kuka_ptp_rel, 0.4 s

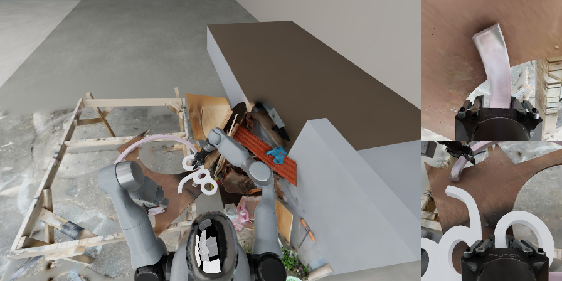R joints -140 -85 102 44 52 -8 -77, 570 123 91, -20 49 -85, 93 38 0, 23. L joints 98 73 -23 -124 -65 30 16, 310 417 -20, 0 45 -89, -100 -1 -1, 46. Camera -75 14 1126, 65 0 -76, 2 -100 2

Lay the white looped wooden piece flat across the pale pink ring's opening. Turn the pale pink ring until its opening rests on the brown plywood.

R: GRIP(0.0)
L: PTP_REL {A1 -0.27, A2 0.12, A3 0.24, A4 -0.16, A5 0.23, A6 -0.37, A7 0.11}
L: GRIP(39.8)
